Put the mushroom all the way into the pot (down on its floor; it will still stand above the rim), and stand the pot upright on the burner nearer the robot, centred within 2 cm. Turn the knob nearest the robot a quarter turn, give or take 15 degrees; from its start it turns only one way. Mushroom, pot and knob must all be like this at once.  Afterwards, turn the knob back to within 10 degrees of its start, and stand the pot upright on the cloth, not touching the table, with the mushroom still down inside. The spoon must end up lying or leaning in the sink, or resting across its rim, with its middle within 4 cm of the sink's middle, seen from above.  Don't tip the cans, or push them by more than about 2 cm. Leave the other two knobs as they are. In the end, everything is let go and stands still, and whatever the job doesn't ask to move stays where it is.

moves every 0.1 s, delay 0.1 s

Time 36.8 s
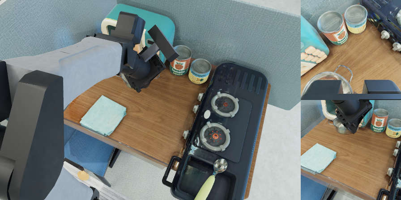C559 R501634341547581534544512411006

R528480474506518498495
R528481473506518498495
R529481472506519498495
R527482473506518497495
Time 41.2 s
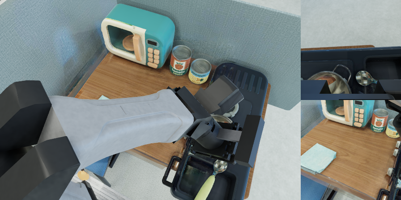C559 R542636294560579485458515410026

R501497502
R504478503
R506460505
R501454514498500497500
R493456521495499495500
R479473525490499497506
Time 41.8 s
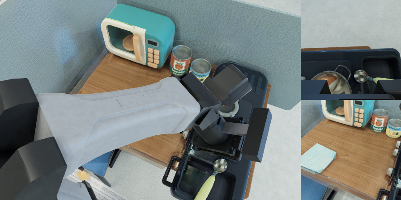C559 R539628294555581479458506410026

R474484529488499497506
R481491526489501496500
R480497525487502496500
R477497526486503496500
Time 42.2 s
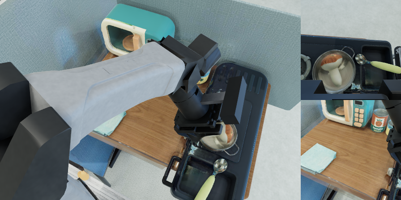C559 R528626300553578467462488408032

R481496528489502495500
R482502530490502495507
R480506530488502496507
R484507526491502496500
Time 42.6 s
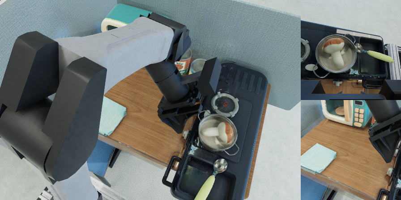C559 R519627307552571452464468413040

R490519525492501496500
R495526520490501497500
R496527517490500498500
R497529514490500499500
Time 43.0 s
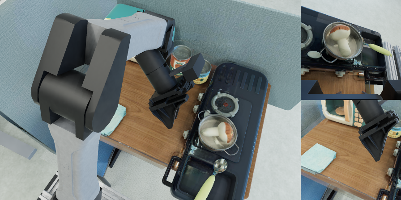C559 R516636312551563442463455418039

R500525512492499499500
R503524511493499499500
R501518508494498499500
R504510505497498498500
